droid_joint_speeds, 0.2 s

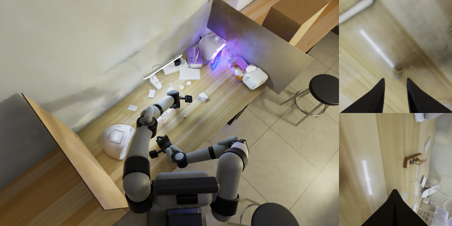R joints -36 26 -100 -112 -41 57 -1, 322 103 48, 67 49 -55, 45 32 83, 0. L joints -65 -7 -83 -38 15 30 -51, 541 -10 40, 6 -8 -99, -100 1 -6, 27. Camera -39 50 1174, 42 -2 -91, -4 -100 0

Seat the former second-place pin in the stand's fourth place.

[0.00, 0.00, 0.00, 0.00, 0.00, 0.00, 0.00, 1.00, 0.19, -0.15, 0.07, 0.26, -0.18, -0.11, 0.03, 0.69]
